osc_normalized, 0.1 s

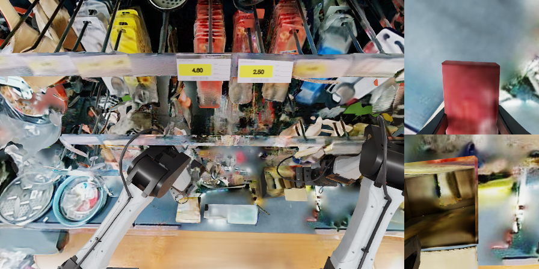R 362 -401 204, 25 -1 -97, -1 -100 1, 98. L 336 106 121, 24 14 -96, 55 -84 1, 35. Camera 48 -5 1131, 48 3 -88, 2 -100 -2

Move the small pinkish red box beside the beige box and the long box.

[0.000, 0.000, 0.000, 0.000, 0.000, 0.000, -1.00, 0.019, -0.058, 0.000, -0.002, -0.001, -0.061, 1.00]
